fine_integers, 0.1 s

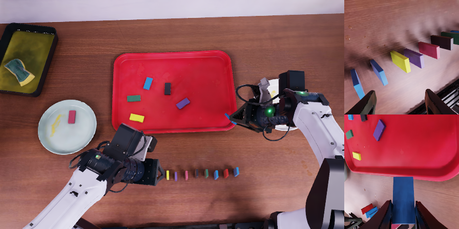R 316 -168 107, 18 64 -74, -17 -72 -67, 19. L 170 71 87, 1 -50 -86, -18 -85 49, 46. Camera 27 28 902, 36 -1 -93, -4 -100 0
31613,-16808,10707,-23956,2901,-1449,1925,16954,7098,8652,26061,-2357,812,4636

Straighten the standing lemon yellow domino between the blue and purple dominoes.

28518,-18846,10841,-23593,6152,-766,1257,18004,6340,9159,25942,-5826,2189,4632
